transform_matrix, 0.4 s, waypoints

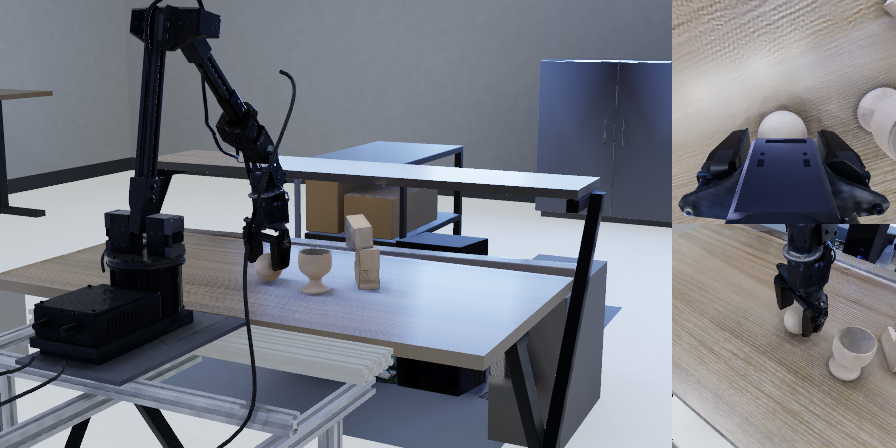R 283 -2 36, 7 -2 -100, -40 -92 -1, 55. Camera -936 -734 374, 87 44 -20, 45 -89 0
matrix: 0.914 -0.399 0.071 0.283 -0.398 -0.917 -0.024 -0.002 0.074 -0.006 -0.997 0.036; gripper: 0.055

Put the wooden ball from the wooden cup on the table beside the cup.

matrix: 0.915 -0.398 0.069 0.281 -0.398 -0.917 -0.024 -0.001 0.073 -0.005 -0.997 0.104; gripper: 0.056
